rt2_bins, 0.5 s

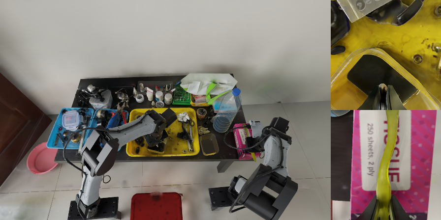R 201 -423 89, 35 1 -94, -1 -100 -1, 12. L 277 22 51, 11 9 -99, 42 -91 -4, 9. Camera -113 -20 925, 55 -2 -84, -8 -100 -3

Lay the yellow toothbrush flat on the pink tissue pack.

0 134 125 120 128 128 128 238 129 127 114 127 127 128 245
